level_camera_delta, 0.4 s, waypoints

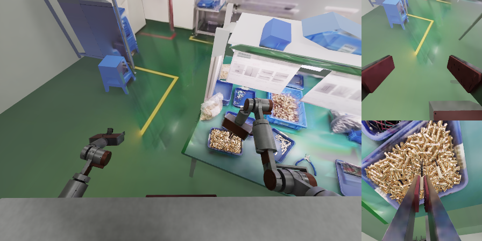R 310 814 464, -1 100 0, 73 0 -68, 5. L -406 808 485, 1 68 73, 100 -2 1, 84. Base. Camera 886, 0 81 59, 100 0 0

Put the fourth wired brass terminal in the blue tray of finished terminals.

R504491499500500500496 L500500500500500500500 B500500500
